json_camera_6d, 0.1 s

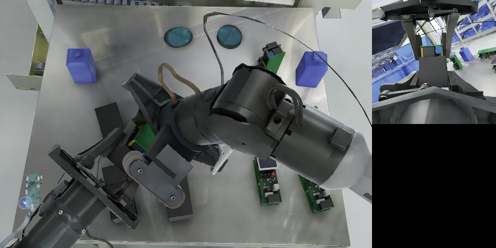R -44 7 544, -45 10 89, 69 67 28, 34. L -82 39 565, 61 -72 33, 64 69 33, 41. Camera 712, 2 -41 -91
{"right": {"position": [-0.044, 0.007, 0.544], "rotation": [0.562, -0.740, 0.369, 0.691, 0.665, 0.283], "gripper": 0.034}, "left": {"position": [-0.082, 0.039, 0.565], "rotation": [0.465, -0.006, -0.885, 0.640, 0.693, 0.332], "gripper": 0.041}}

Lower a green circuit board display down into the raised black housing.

{"right": {"position": [-0.045, 0.007, 0.545], "rotation": [0.541, -0.759, 0.362, 0.722, 0.640, 0.263], "gripper": 0.000}, "left": {"position": [-0.082, 0.039, 0.565], "rotation": [0.459, -0.006, -0.888, 0.646, 0.689, 0.329], "gripper": 0.000}}
